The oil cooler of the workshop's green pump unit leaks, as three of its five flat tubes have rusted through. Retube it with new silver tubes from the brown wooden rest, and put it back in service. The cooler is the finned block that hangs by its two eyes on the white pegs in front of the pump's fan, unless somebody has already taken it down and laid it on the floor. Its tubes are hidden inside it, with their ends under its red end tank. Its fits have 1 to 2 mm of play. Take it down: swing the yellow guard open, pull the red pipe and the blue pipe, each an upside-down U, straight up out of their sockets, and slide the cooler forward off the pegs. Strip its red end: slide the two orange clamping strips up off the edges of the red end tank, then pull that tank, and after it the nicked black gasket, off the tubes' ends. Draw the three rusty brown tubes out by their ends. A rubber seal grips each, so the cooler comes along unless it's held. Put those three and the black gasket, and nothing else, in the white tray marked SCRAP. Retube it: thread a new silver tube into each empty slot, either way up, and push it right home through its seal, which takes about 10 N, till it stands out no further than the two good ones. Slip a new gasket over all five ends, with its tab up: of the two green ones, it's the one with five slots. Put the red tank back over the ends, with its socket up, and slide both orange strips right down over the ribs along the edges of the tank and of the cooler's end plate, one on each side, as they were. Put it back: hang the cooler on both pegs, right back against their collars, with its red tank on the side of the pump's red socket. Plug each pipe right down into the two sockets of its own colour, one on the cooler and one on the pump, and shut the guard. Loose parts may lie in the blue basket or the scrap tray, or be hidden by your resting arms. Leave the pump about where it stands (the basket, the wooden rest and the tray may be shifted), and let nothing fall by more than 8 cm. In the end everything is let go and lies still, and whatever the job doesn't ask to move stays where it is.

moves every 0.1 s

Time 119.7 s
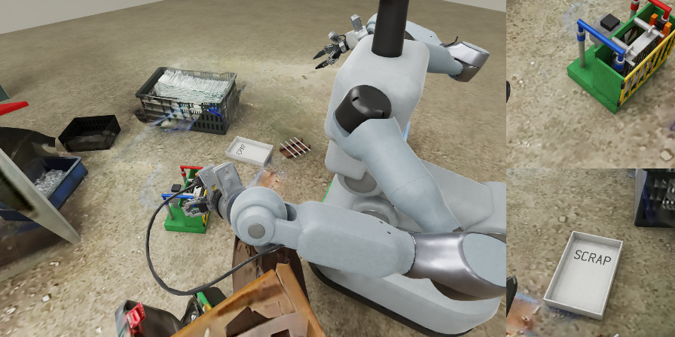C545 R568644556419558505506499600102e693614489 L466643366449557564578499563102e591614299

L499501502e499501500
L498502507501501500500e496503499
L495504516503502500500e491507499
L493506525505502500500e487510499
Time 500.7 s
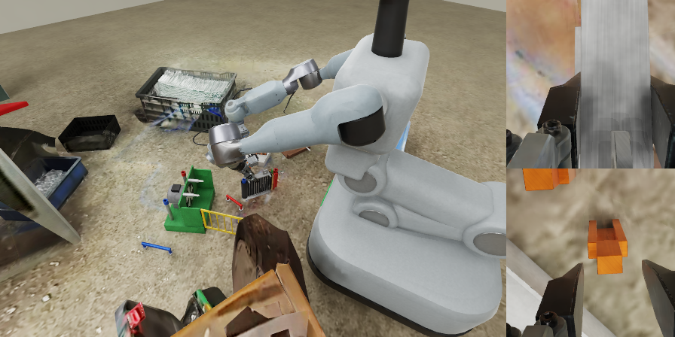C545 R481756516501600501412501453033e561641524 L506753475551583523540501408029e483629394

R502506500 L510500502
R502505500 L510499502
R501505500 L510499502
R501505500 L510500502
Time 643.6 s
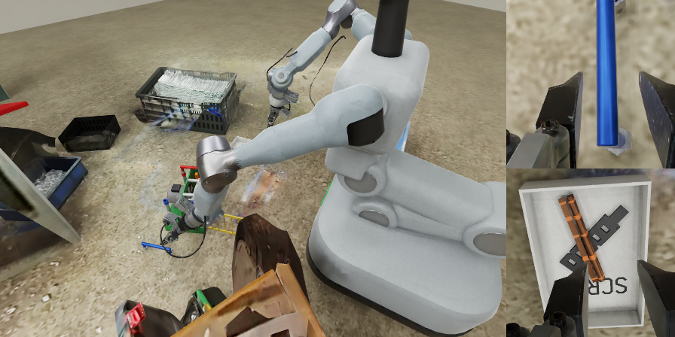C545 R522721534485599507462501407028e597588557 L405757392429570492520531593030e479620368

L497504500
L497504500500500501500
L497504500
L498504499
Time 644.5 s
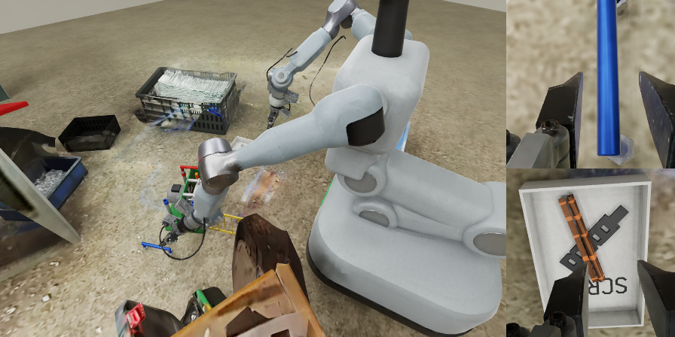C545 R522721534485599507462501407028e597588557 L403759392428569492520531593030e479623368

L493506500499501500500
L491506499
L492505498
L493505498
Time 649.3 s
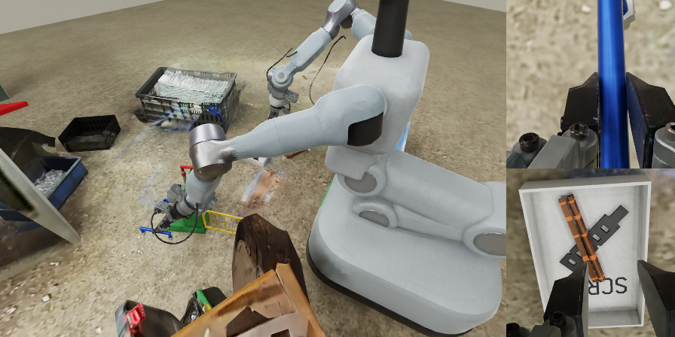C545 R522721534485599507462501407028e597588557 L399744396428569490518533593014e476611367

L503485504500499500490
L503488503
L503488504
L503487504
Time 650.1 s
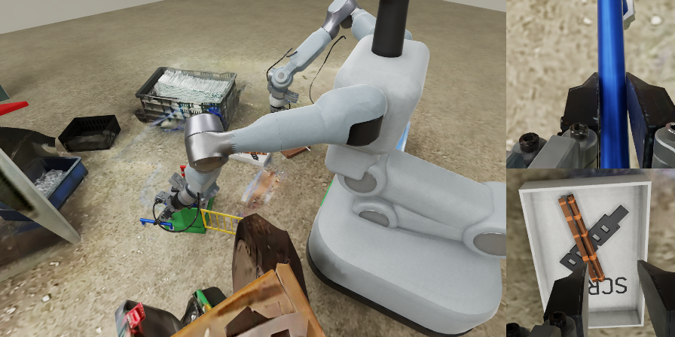C545 R522721534485599507462501407028e597588557 L401733399428569488516532593014e475602365

L504486505
L503489504
L503489504
L504487505500499500490
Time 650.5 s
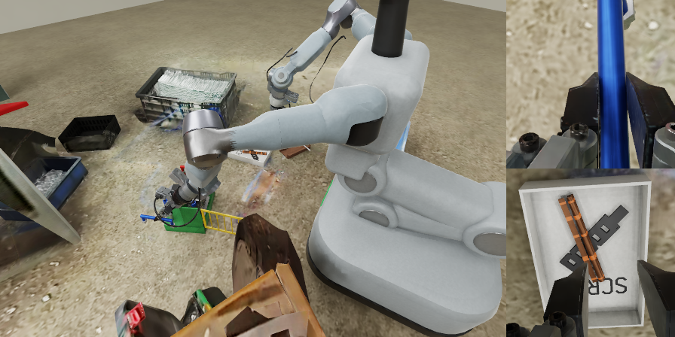C545 R522721534485599507462501407028e597588557 L403728401428569488515533593014e475599364

L505486507
L505486507500499500490
L504486506
L504486507500499500490e501494495
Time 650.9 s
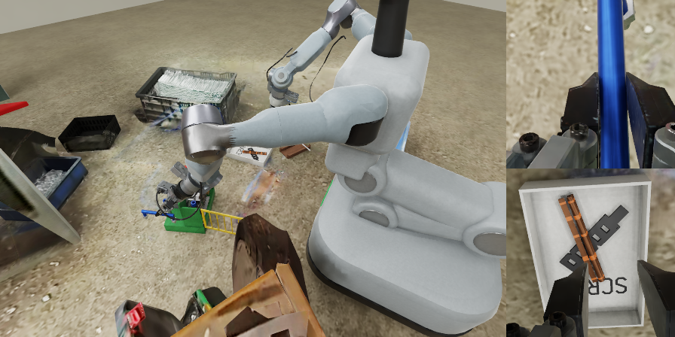C545 R522721534485599507462501407028e597588557 L405723403428569486514533593014e475596364

L505486507
L504489507
L504489508500499500490
L505488507
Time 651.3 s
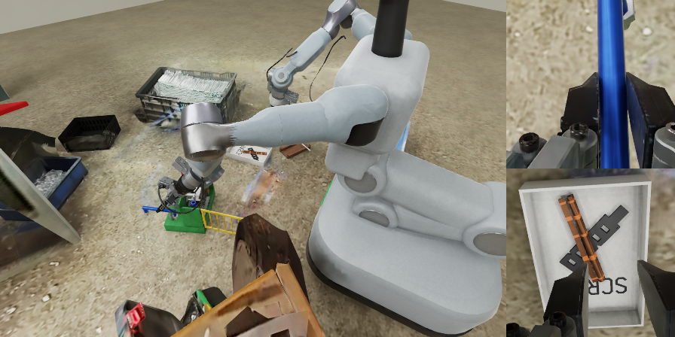C545 R522721534485599507462501407028e597588557 L406720404429569485512533594014e475594362

L506487511
L506488511
L506488511501499500490
L507488510
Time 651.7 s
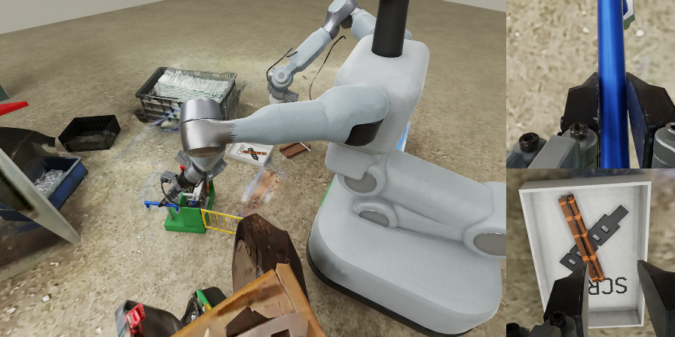C545 R522721534485599507462501407028e597588557 L409715408429569484511532594014e475591363

L506487511
L505490509
L506493510500499500490
L508495511
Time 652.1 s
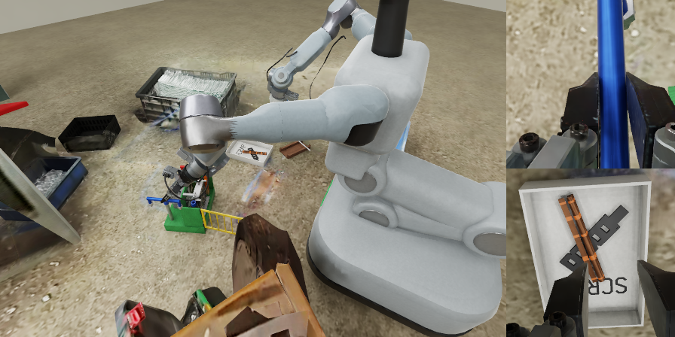C545 R522721534485599507462501407028e597588557 L411712411429569484510532594014e474590364

L509495515
L509496514
L509496514500499500490
L509496513
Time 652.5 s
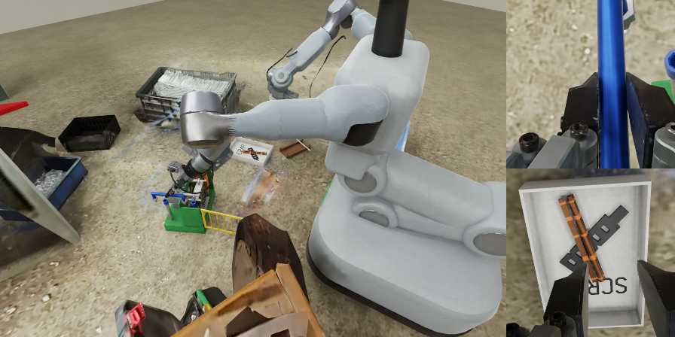C545 R522721534485599507462501407028e597588557 L415710416429569483509532594014e474590368

L509496513
L506498508500499500490
L505502507
L505505506
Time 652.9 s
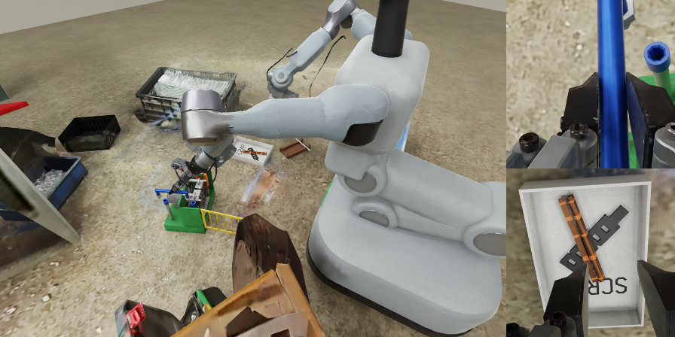C545 R522721534485599507462501407028e597588557 L418711419430569483508532594014e474591371

L505505506
L504504506
L503503506
L502503505
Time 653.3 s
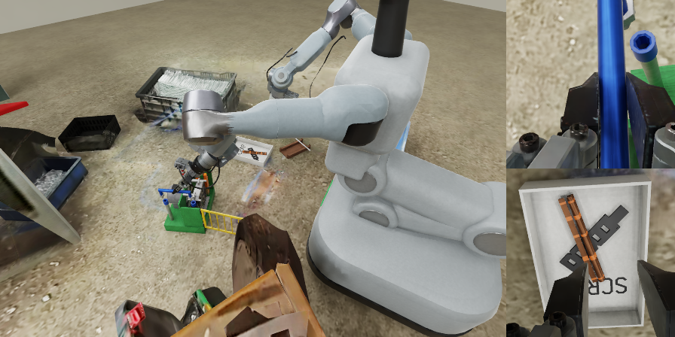C545 R522721534485599507462501407028e597588557 L419713421430569483508532594014e474592373

L502503504500499500490
L502503504
L501502504
L500502502
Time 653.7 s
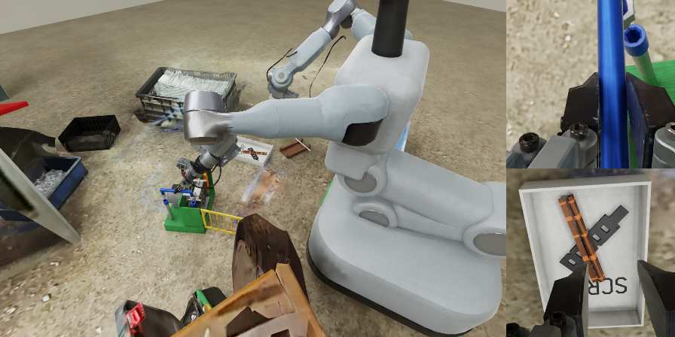C545 R522721534485599507462501407028e597588557 L420714423430569482508532594014e473594375

L500503501
L500503501
L499503501
L499503501
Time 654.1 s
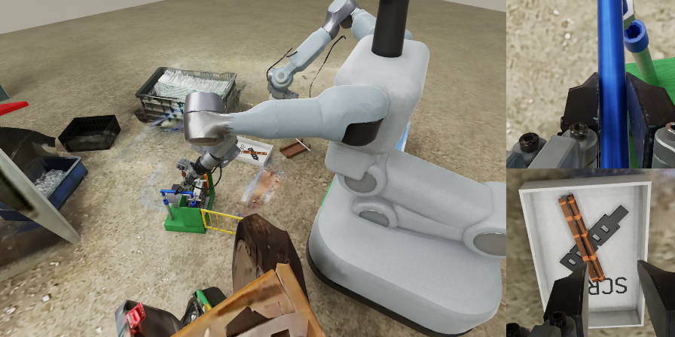C545 R522721534485599507462501407028e597588557 L421716423430569482507532594014e473595375

L499504501
L499504502
L499503501
L499503502
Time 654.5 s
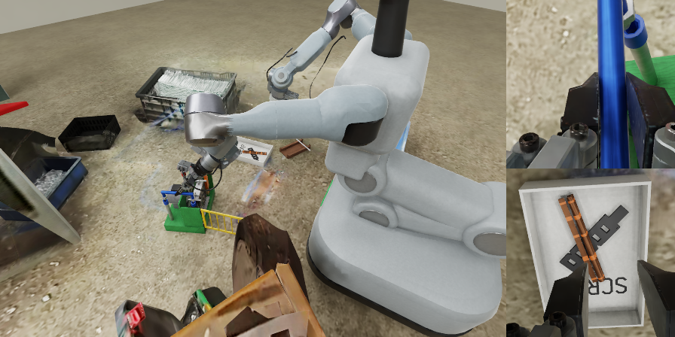C545 R522721534485599507462501407028e597588557 L421718423430569482507532594014e473596376

L499504501
L499502501
hold
L498499502
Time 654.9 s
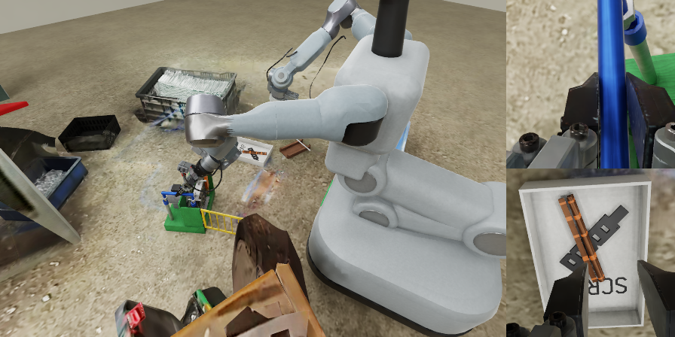C545 R522721534485599507462501407028e597588557 L421719423430569482507532594014e473597376

L498499502
hold
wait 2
L499499501501500500490
L498499501502500500490
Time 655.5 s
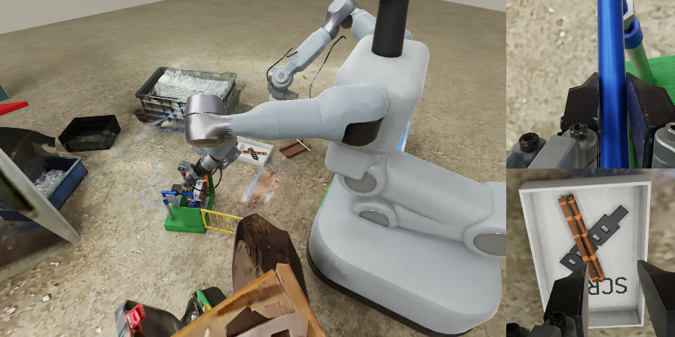C545 R522721534485599507462501407028e597588557 L420718423430569483508532595014e473597376

L499500500
hold
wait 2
L500501500
L501503500
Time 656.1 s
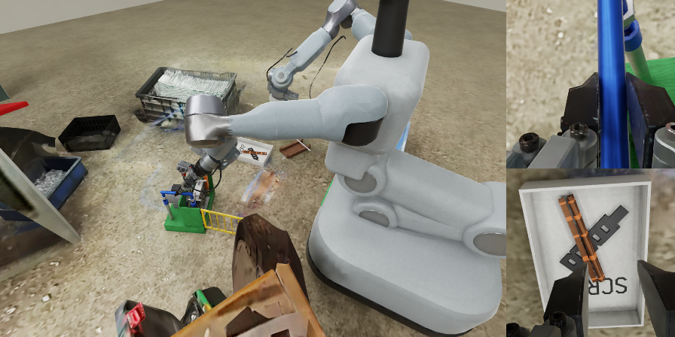C545 R522721534485599507462501407028e597588557 L420718424430569483507531595014e474597376

L500503500
L499503500
L499503500
L500504500
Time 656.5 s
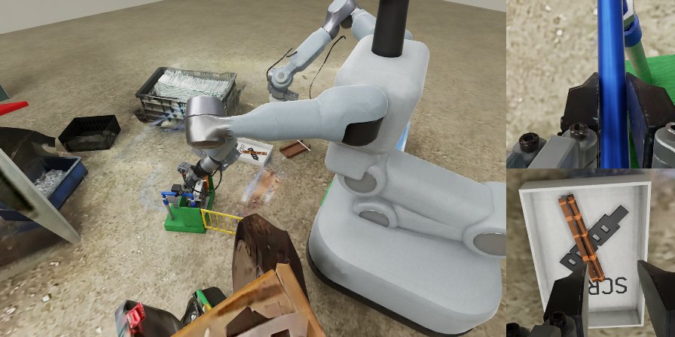C545 R522721534485599507462501407028e597588557 L420720423430569483507531595014e474598376

L499503500
L499502500
hold
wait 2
L500502500
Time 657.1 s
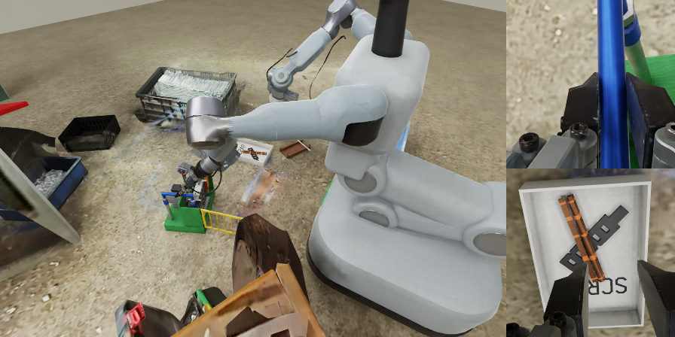C545 R522721534485599507462501407028e597588557 L420721423430569483507531595014e474598377

L500504500
L500505500
L500503500
L500503500
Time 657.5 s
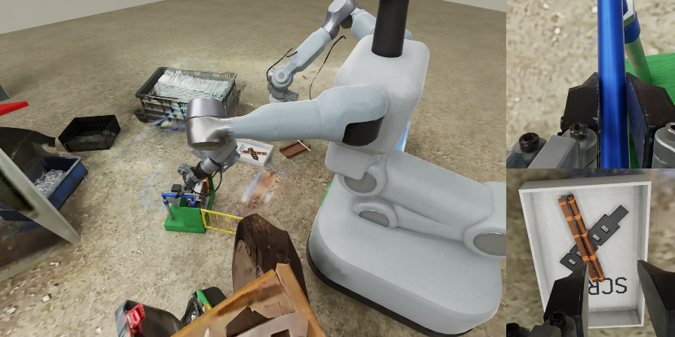C545 R522721534485599507462501407028e597588557 L420722423430569483507531595014e474600377

L500504500
L501505500
L500503500
L501502500
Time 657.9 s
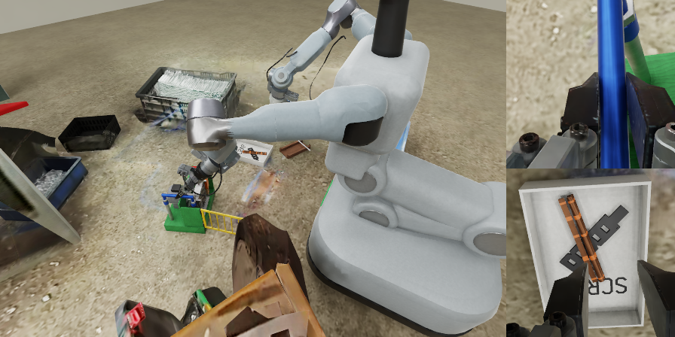C545 R522721534485599507462501407028e597588557 L420723424430569483507531595014e474600377

L501502499
L501502499
L501502499
L501502500
L501502500
L501502500
L501502499
L501502499
L501502500
L501502500
L501502499
L501502499
L501501499
L501500499
L501500500500500500517
L501500499500500500517
L501500499500500500515
L501500499500500500505
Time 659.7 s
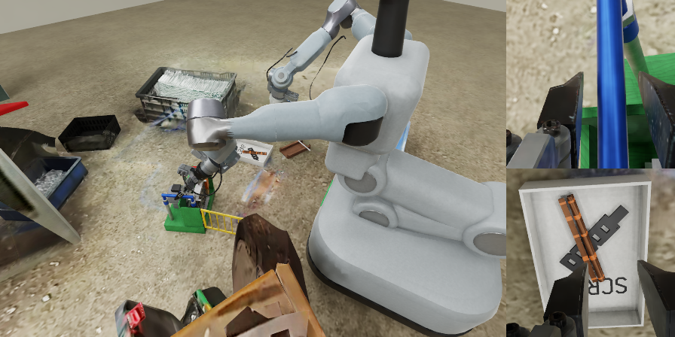C545 R522721534485599507462501407028e597588557 L420723424430569483507530595030e474600377

hold
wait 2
L505496500
L509492501
L511489503
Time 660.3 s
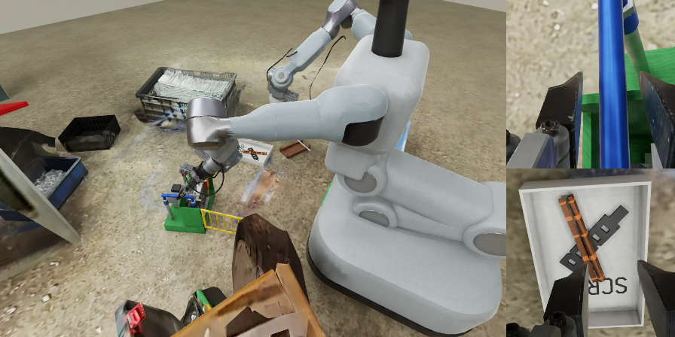C545 R522721534485599507462501407028e597588557 L422722424430569483507531595030e474599377

L510488502
L510489502
L509490502500500499500
L511493499501501497471
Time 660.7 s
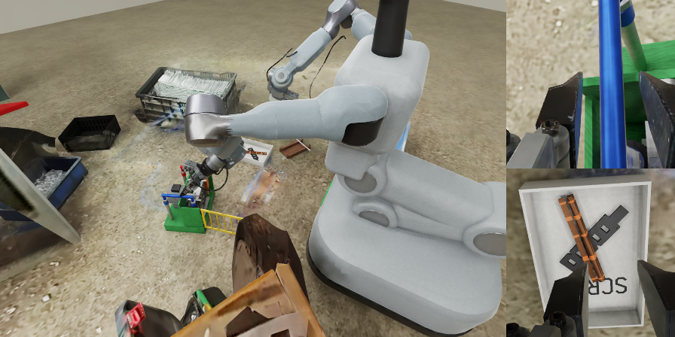C545 R522721534485599507462501407028e597588557 L426718424430570483508530595025e474596376

L512495495501502495471
L513496494501502495481
L513496494501502495500
L514497494501502495500
